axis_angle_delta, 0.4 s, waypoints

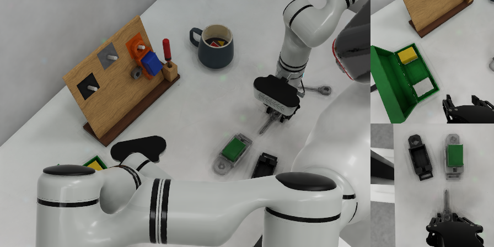R 227 -159 16, 1 0 -100, 100 4 1, 32. L 255 206 60, 7 -15 -99, -62 -78 7, 56. Camera -31 463 1079, 33 -37 -87, -75 -66 0

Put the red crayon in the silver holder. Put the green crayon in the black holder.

right position: -0.2 0.7 2.9; rotation: 0.95 0.30 0.08 1.0; gripper: 4.8
left position: 3.3 3.7 0.6; rotation: 0.08 -0.36 0.93 16.6; gripper: 5.6
